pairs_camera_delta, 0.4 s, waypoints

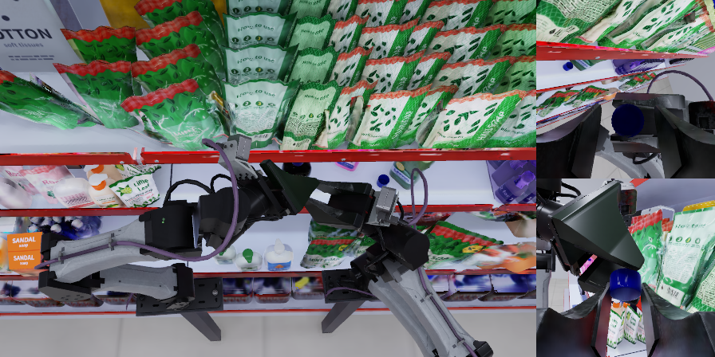R 68 19 841, -76 -44 -48, 36 -90 27, 30. L 58 7 833, 66 -60 46, 54 -4 -84, 54. Camera 1178, 0 -42 -91

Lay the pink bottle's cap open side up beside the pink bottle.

R: position x=+0 y=-1 z=+1 rotation rx=+0.0 ry=+0.1 rz=+0.0 grip=-30 | L: position x=+0 y=+1 z=-1 rotation rx=+0.0 ry=-0.4 rz=+0.2 grip=-42
